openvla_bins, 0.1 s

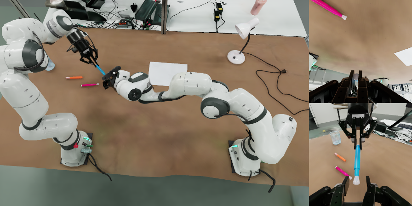R -298 -162 1148, -59 -35 73, 73 -63 28, 39. L -381 -248 1170, 51 77 39, 73 -62 28, 13. Camera 1169, -1 -41 -91

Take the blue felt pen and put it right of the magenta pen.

128 127 128 128 128 128 117 128 128 128 128 128 128 6
